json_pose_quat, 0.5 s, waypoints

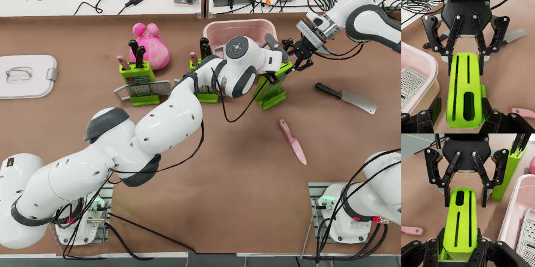R 528 -311 183, -36 61 -70, 86 50 0, 49. L 497 -251 187, 28 -52 -81, -87 -49 1, 65. Camera -45 29 1035, 32 1 -95, -1 -100 -1
{"right": {"position": [0.528, -0.311, 0.183], "rotation": [0.336, -0.461, -0.799, -0.190], "gripper": 0.049}, "left": {"position": [0.497, -0.251, 0.187], "rotation": [0.160, 0.822, -0.478, 0.265], "gripper": 0.065}}

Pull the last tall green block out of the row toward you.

{"right": {"position": [0.528, -0.312, 0.183], "rotation": [0.333, -0.462, -0.800, -0.187], "gripper": 0.008}, "left": {"position": [0.495, -0.252, 0.186], "rotation": [0.159, 0.822, -0.478, 0.265], "gripper": 0.026}}
